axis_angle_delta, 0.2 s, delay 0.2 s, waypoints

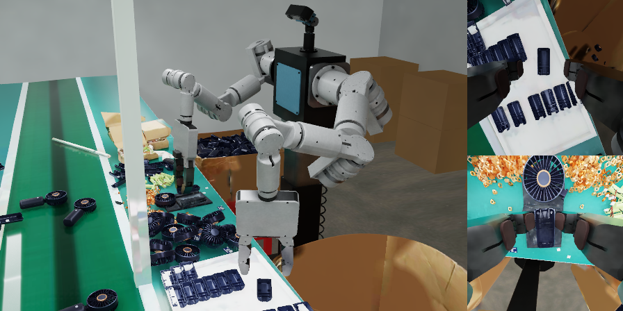R 514 -59 61, 9 1 -100, 9 -100 0, 42. L 462 665 114, -13 -30 -95, -91 42 -1, 101. Camera 949 1736 879, -32 -88 -34, -94 34 0

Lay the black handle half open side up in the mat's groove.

right position: 0.1 0.3 -0.5; rotation: -0.25 0.47 -0.85 0.4; gripper: 4.1
left rotation: -0.40 0.91 0.05 0.4; gripper: 10.1
